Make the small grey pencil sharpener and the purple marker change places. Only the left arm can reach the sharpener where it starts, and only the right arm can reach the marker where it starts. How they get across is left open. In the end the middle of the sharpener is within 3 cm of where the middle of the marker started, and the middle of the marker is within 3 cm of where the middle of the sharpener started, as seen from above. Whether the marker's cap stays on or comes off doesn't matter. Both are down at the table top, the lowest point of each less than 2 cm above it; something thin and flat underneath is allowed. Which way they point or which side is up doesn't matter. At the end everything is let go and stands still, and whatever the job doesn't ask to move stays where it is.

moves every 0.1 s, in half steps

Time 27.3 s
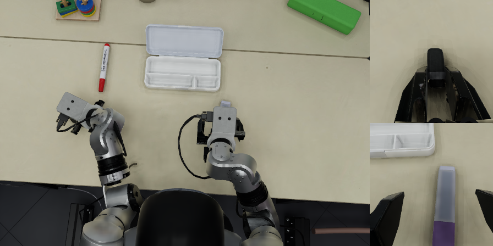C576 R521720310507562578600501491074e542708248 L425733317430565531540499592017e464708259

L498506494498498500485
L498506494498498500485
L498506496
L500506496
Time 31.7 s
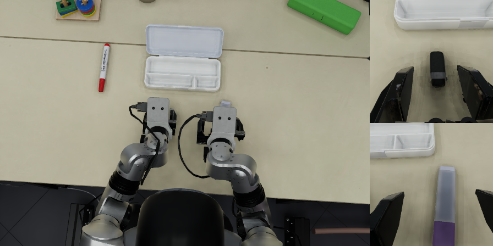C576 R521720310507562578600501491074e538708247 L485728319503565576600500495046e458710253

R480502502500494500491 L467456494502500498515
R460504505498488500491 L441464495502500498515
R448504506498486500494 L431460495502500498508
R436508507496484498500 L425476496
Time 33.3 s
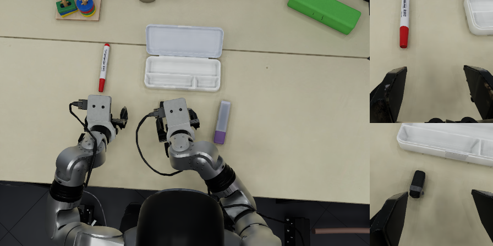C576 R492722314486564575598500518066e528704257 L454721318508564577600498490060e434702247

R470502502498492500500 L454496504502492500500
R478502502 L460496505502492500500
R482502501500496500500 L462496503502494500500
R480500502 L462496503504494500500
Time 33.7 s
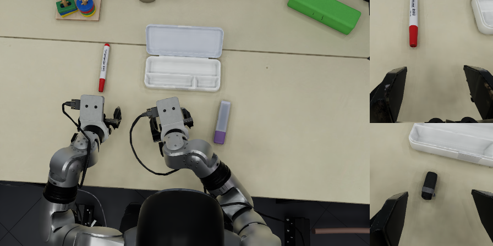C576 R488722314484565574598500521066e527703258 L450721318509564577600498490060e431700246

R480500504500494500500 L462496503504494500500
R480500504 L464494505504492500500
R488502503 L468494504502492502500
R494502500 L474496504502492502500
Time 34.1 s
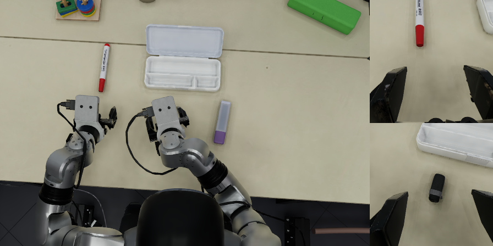C576 R486722314482565574597500523066e526702259 L448721318509563577600498491060e430699245

L478496502502494502500
L480494502502494502500
L480496502502494502500
L480496502502494502500
L480494502502494500500
L480494502502494500500
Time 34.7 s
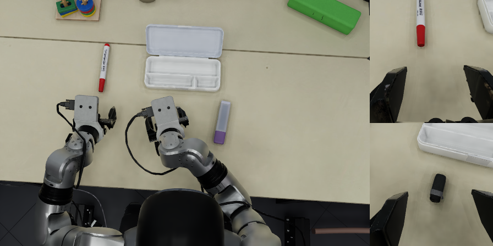C576 R486722314482565574597500523066e525702259 L448721318509563577600498491060e430699245

L480496502502494502500
L480496502502494502500
L482496501502494502500
L482496501502494502500
L482496501502494502500
L482496501502494500500
L482496501502494500500
L482496501502494502500
R497520512 L482496501502494502500
R496540526 L482496501500494502500
R496550530 L482496501502494500500
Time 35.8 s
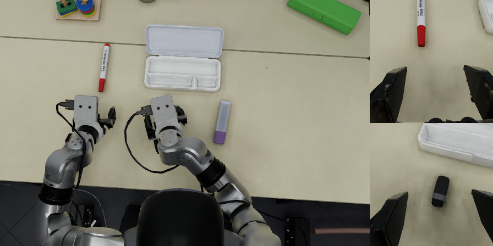C576 R485726317481565573597501524066e525702260 L447721318509563577600498491060e430699245

R500552526 L484496501
R499542516 L482496503502494500500
R501532512 L482496503502494502500
R501516508502500500460 L482496501502494502500
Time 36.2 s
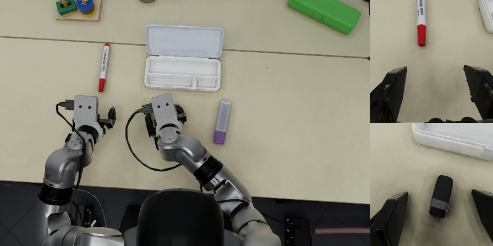C576 R484732319482565574597501523059e525701260 L447721318508563577600498491060e430699245

R500508504500500500460 L482494501502494502500
R504508498498500498460 L484494503502494500500
R504508498498500498467 L484494503
R504508496498500498479 L484494501
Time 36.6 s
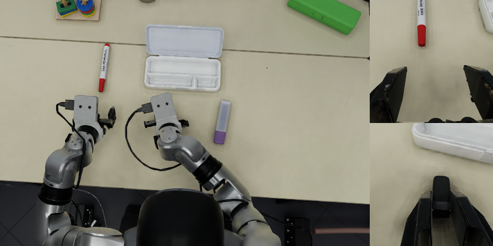C576 R484732320482564575597501523017e525701260 L447721318508563577600498491060e430699245

R504508496498500498484 L484494501
R504508496498500498485 L484494503
R504510496498500498485 L484494503
R504510496 L484494501
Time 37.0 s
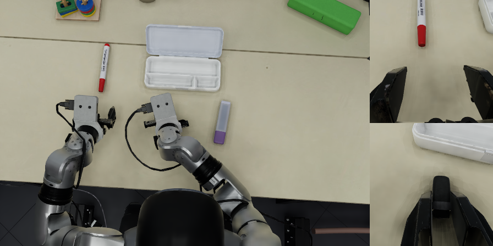C576 R484732320482564575597500523017e525701260 L447721318508563577600498491060e430699245

R504510496 L484496501
R504492496 L484494501
R504476496 L484494503
R516450497 L484496501
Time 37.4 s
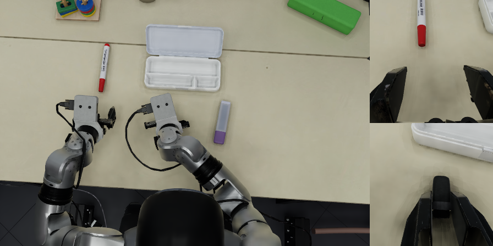C576 R485731319483566574597499524017e525701260 L447721318508563577600498491060e430699245

R522426500 L484496501
R534424501 L484494501
R540430499 L484494501
R528454500 L484494501
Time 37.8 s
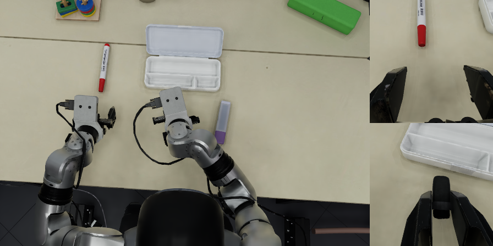C576 R491721319484566574597499523017e528700262 L447721318508563577600498491060e430699245

R510472501 L484494503
R500486502 L484496501
R500490504 L486498501
R498490504 L488498501
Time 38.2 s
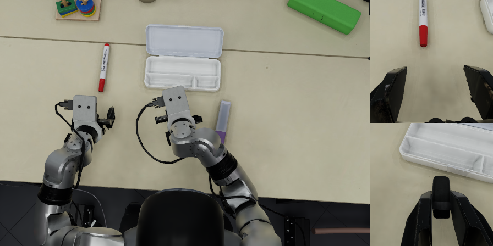C576 R492719319483566573597499523017e529700262 L447721319508563577600498492060e430699245

R498490504 L488496501
R498490504 L488496501
R498490502 L488496501
R498490502 L488498501
R498492502 L490498501
R498494502 L488498501
R498494502 L488498501
R498494502 L488498501
R498494502 L488498501
R500494502 L488498501
R500496502 L488498501
R500496500 L488498501
R500496500 L488498501
R500496500 L488498501
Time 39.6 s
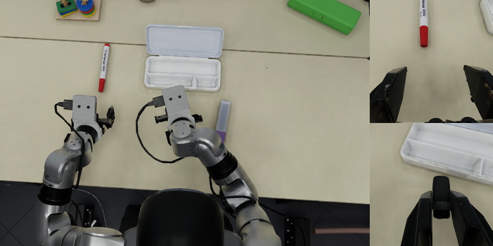C576 R492719319482565574597500524017e529700262 L446721319508563578600498492060e430699244

L488498501
L490498501
L492498501
L496500500
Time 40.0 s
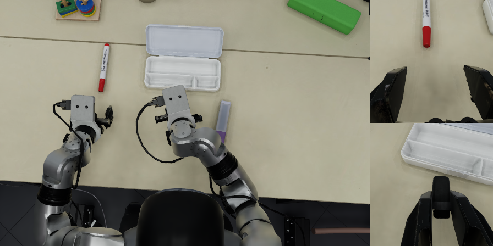C576 R492718319482565574597500524017e530700262 L446721319507562578600498493060e430699244

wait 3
R530502500500504500490
R560502499500510500490
R556500500500510502490
R556498498500508502490 L514500499500502502511
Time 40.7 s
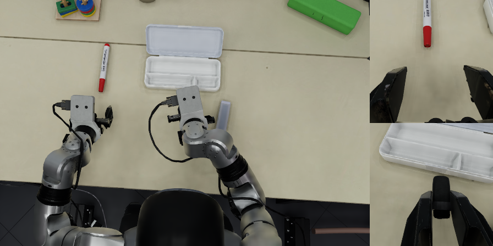C576 R501719319486565575598500519017e534701260 L445721319506562578600498493062e430699244

R566498497500510502490 L530500496500504502511
R582502496500512500490 L546500494500508500506
R580500496500512502490 L563500491498512500500
R580500498500512502490 L573500490498514500500
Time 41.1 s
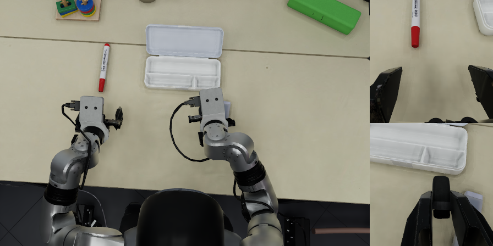C576 R515719319492565576599499511017e541702257 L452721318508562578600499491070e433701246

R578500496500512504490 L579500488498514500500
R580500498500512502490 L579502486498516500500
R582500498500512502490 L581502486498516500500
R584500497500512502490 L581502486500516500500
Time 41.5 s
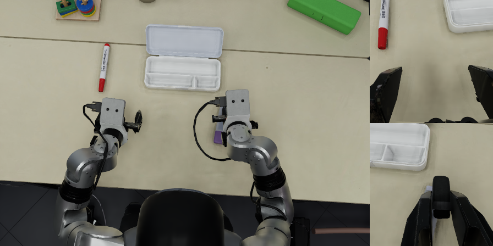C576 R529719318497565576600500504017e549702253 L464721316513563577599499484070e438705249

R584500497500514502490 L583502486500516500500
R582500498500514502490 L583500486500516500500
R584500499500514502490 L583500486498516500500
R590502499500514502490 L585502483498518500500e532506522
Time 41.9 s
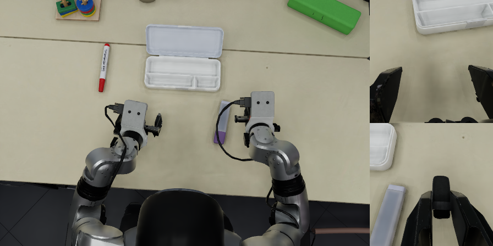C576 R543719317502565576600500498017e557700249 L477721315518563576598499478070e445707252

R592504499500516502490 L583502484498518502500e530504522
R594502499500518502490 L583504484498516500500
R594502499500518500490 L587504483498516498500
R598500498502518500490 L585502483498516500500
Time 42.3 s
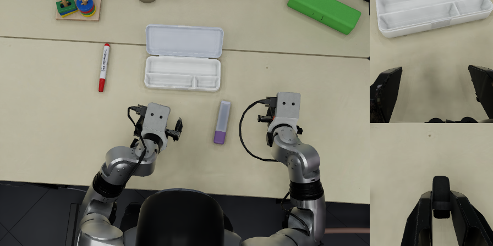C576 R557720316507566575599501490017e563696246 L490721312524563574596498471070e451708255

R598502498502518500490 L581500486500516502500
R600502498502518500490 L581502486500516502500
R600502498500518500490 L581502484500516502500
R600504496500518498490 L581500486500514500500
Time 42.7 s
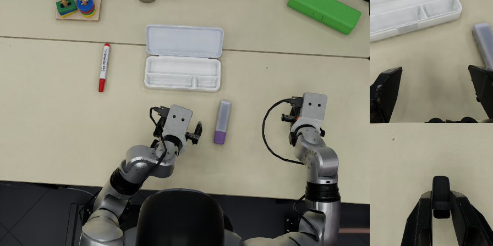C576 R571721316512566574598502482017e567692243 L502722311528564571593498464070e458709257

R600508496500518498490 L579500484500514502500
R592508497502516498490 L573500486500514502500
R582508496502514498490 L565500487500514502500
R568506495502512498490 L553498488502512500500
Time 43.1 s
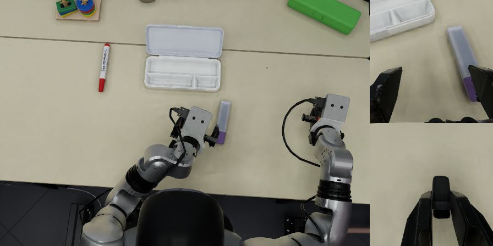C576 R584723316517566573597503475017e569690243 L512722309531565570592499460070e465708259

R552502496500510496490 L541498489502510500500
R546502494500510496490 L537496489502510500500
R540504495500508496490 L537494491502510500500
R540504495500508496490 L535494489502508498500
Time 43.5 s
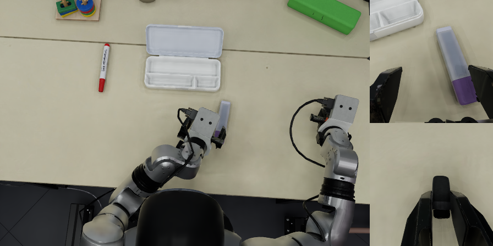C576 R589724316519566573596503472017e569689243 L516723309532565569591500458070e467707259

R536502495500506496490 L533494489502508498500
R536502495500506496490 L531492490502508498500
R536502495502506496490 L529492492502508500500
R534500495502506496490 L529492492502508500500
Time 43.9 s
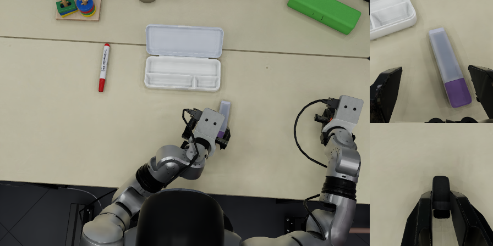C576 R592726316520566572595503470017e569688244 L518723308533565568590499457070e468707260

R530500494500506496490 L527492492502508500500
R524498494500506496490 L523492492502506500500
R522496494 L519492492502506498500
R518494497 L515492493504506498500
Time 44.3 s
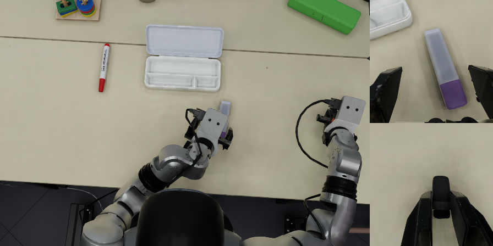C576 R593726315521566572595503469017e569688244 L520723308534565568590499456070e469707260

R518494495 L515492493504506498500
R516494495 L515492493504506500500
R516496495 L515492491502506498500
R516494495 L515492491502506498500
R516494495 L515490491502506498500
R516494495 L515490491502506498500
R516494495 L515492491502506498500
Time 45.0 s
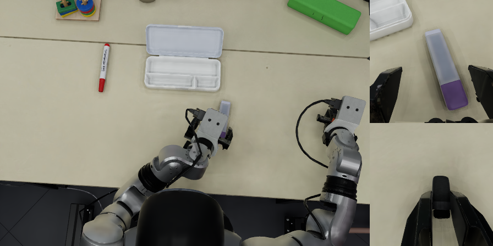C576 R593726315522566572595503469017e569688244 L520723308533565568590500456070e469707260

R516494495 L515492491502506498500
R514496497 L515492491502506498500
R510500497 L515492491502506498500
R506500498 L515492491502506498500
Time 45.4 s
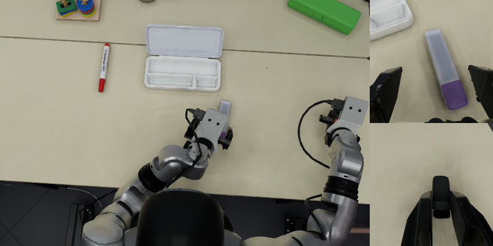C576 R595726315523566572595501468017e570688244 L520723308534565568590500456070e469707260

L515492491502506498500
L513494493
L510496495
L506496498
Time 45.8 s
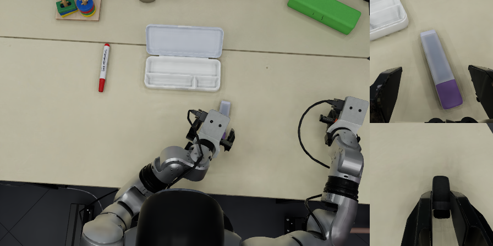C576 R595725315523565572595501468017e570688244 L521722307535564568589500454070e470707260

L504496500
L504496500
L502496500
L502496500
L502496500
hold
L504498500
L504498500
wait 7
R500522498 L509520509500502500500
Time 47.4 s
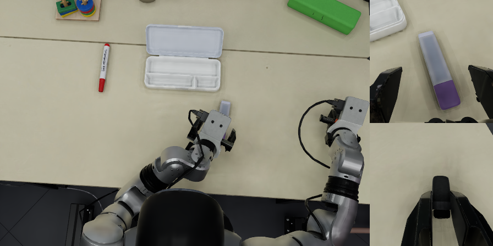C576 R595726315523565572595501468017e569688244 L522722307536564568589499453070e470706260

R500544496 L519540519500504500500
R500550496 L518550523
R500544494 L512550521
R502526496 L505540516
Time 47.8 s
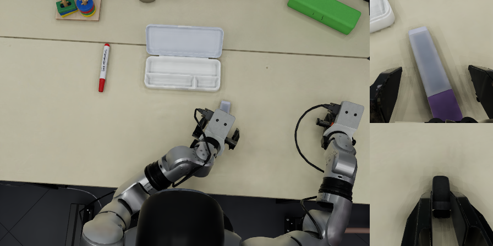C576 R595732314524565573595501468017e568690244 L525730310537565567588499452070e470706261

R500516498 L501532512
R498512498498500500535 L501518508502500500460
R496512496496500500535 L498508506502500500460
R496512496496498502527 L496504504500500502460
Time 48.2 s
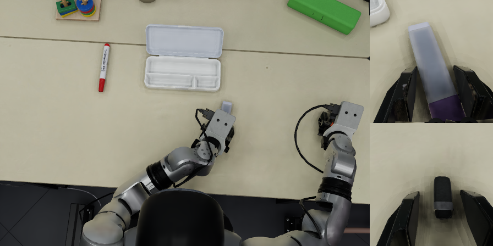C576 R595732315524564573595502468045e568690244 L526733311538564567588498452032e469706261

R498512494496500502508 L494504502500500502463
R495488484 L494504502500500502474
R492464475 L494504500500500502475
R484436471498498502533 L494504500500500502475
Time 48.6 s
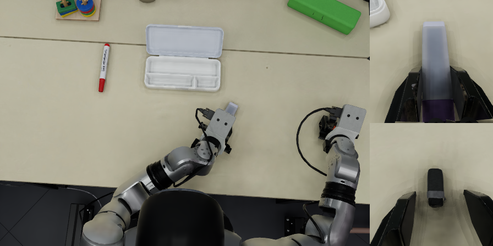C576 R596729311525566571594500467055e570689241 L526733311538564567587498451027e469706261

R478422478502498504533 L494504500
R483432481502498504520 L494504502
R485462491 L494488500
R492486499 L492472501
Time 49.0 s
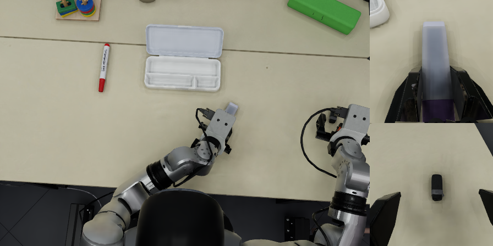C576 R594719308524565572595501468081e572686237 L526732311538564567587499451027e469706262

R496498498 L486454501
L482446501
L482450499
L484464501
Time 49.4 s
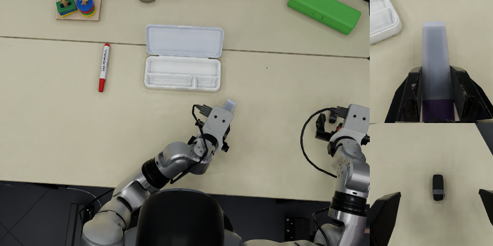C576 R594719308523565572595501468081e572686237 L523725311538564567587500451027e469705263

L482472501
L482478501
L482478501
L482482501
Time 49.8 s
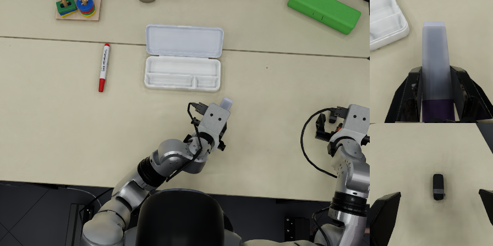C576 R593719308523565572595502468081e572686237 L521721311538564567587499451027e469705263

L484484501
L484486501
L484486501
L486488501
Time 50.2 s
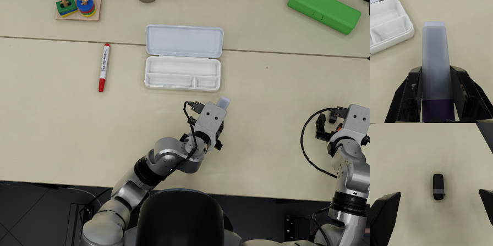C576 R593719308523565572595502468081e572686237 L519719311538564567587499451027e468705263

L490494501
L494498502
L494500502
L496500502
L496498502
L496498502
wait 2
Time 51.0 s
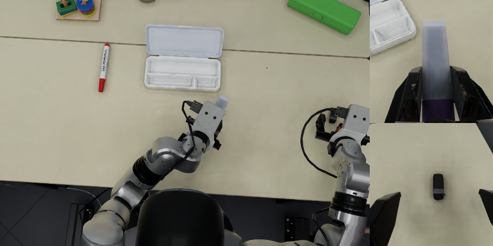C576 R593719308523565572595502468081e572686237 L518718311538564567587499451027e468705263

hold
L468500498500494500490
L438500497500490500490
L435500495500490500490
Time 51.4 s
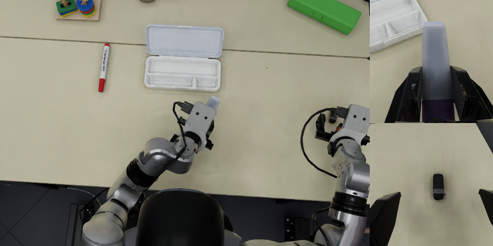C576 R593719308523565572595502468081e572686237 L512719311535564568589500455027e465706262

L435498493500490498490
L429498493500488498490
L417500492500486500490e434504481
L441498495502490500490e443498490
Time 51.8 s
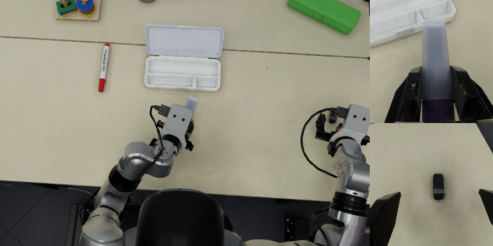C576 R593719308523565572595502468081e572686237 L498719310529564571592501462027e457708258

L443500492500490498490
L443502488498492494490
L419504492498488498490
L440500497500490498490
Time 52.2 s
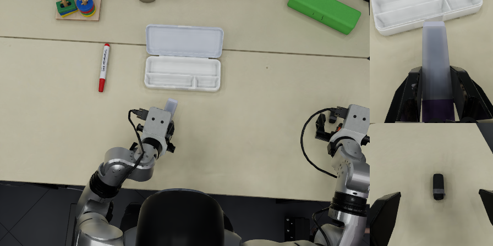C576 R593719308523565572595502468081e572687237 L487719309525564572595500467027e447707254

L440500497502490498490
L431502495500488498490e445486466
L411502497500484500490e437480459
L438498499502488498490
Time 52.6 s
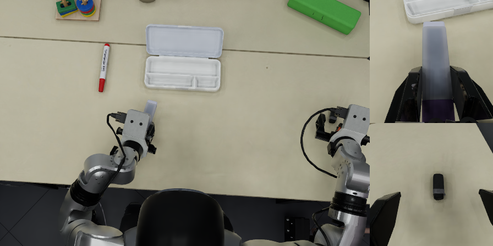C576 R593719308523565572595502468081e572687237 L476720308520565573596500473027e439705249

L442498499502488496490
L428500498502486498490
L406500499502482502490
L430496501502486502490
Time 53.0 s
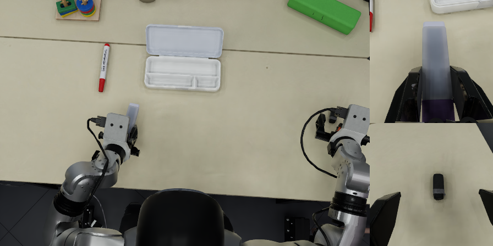C576 R593719308523565572595502468081e572687237 L465721306517565574598498479027e433702242

L430494503504486502490
L424498500502486500490
L404502497502482502490
L426498502502486502490
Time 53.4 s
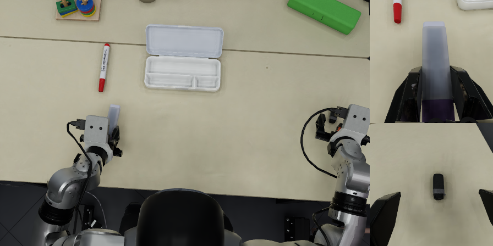C576 R593719308523565572595502468081e572687237 L453721306513565575599497486027e428699236

L424496502504486504490
L418498500502486502490
L400500498502482504490
L422496502502484504490
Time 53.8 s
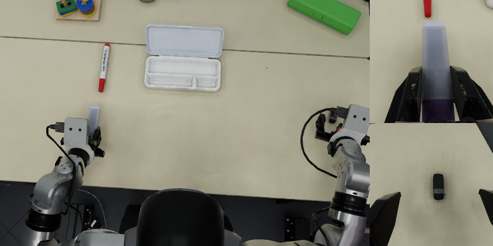C576 R593719308523565572595502468081e572687237 L442722305508565575600496492027e426695231

L420496500502484504490
L413498497502484504490
L397500494500482504490
L420496498502486504490
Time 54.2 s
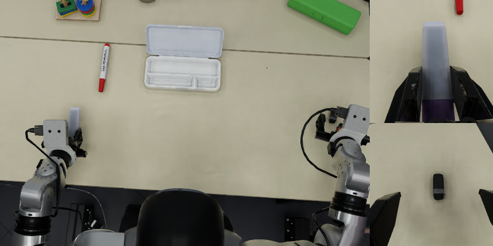C576 R593719308523565572595502468081e572687237 L430722304503565576600496500027e424692227

L420494498502486506490
L413498495502484506490
L395498494500482506490
L417496494500486506490
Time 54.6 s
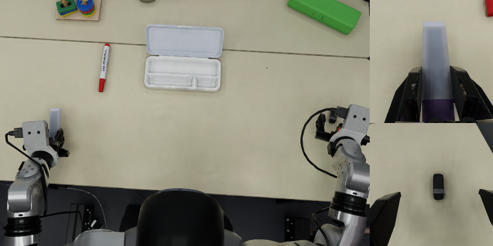C576 R593719308523565572595502468081e572687237 L418723304498565576600496507027e423690226

L417502494500486506490
L415512491500486504490
L399516490500482506490
L425512492500486506490
